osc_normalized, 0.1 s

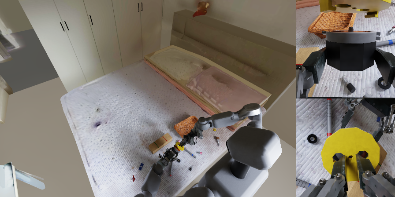R 393 -88 212, 13 56 -82, 58 63 53, 17. L 403 -40 161, 22 -90 -36, -96 -14 -24, 64. Camera 41 520 1495, 56 -40 -73, -58 -81 0

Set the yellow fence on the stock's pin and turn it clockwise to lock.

[0.005, 0.009, -0.010, 0.000, 0.000, 0.000, 1.00, 0.000, 0.000, 0.000, 0.000, 0.000, 0.000, -0.01]
